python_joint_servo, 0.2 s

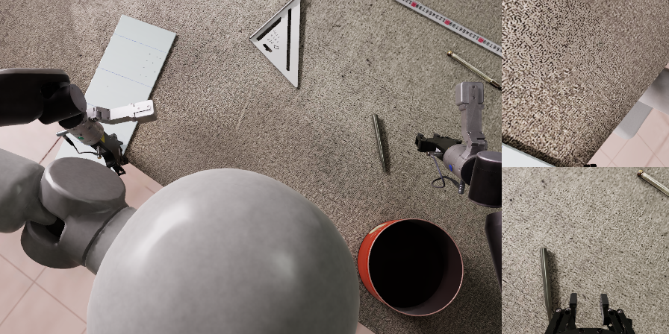R joints 73 60 -85 -96 89 51 -10, 504 -218 114, 41 25 -88, 53 -85 0, 29. L joints -31 107 89 -119 -51 23 -30, 84 369 12, -11 -34 -93, -65 -68 33, 0. Camera 113 9 1023, 13 8 -99, 54 -84 0
right.servo_j([1.271, 1.050, -1.487, -1.675, 1.545, 0.886, -0.174])
right.gripper.move(0.029)
left.servo_j([-0.534, 1.863, 1.552, -2.075, -0.882, 0.399, -0.531])
left.gripper.move(0.000)

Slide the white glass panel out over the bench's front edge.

right.gripper.move(0.030)
left.servo_j([-0.533, 1.860, 1.550, -2.086, -0.888, 0.406, -0.519])
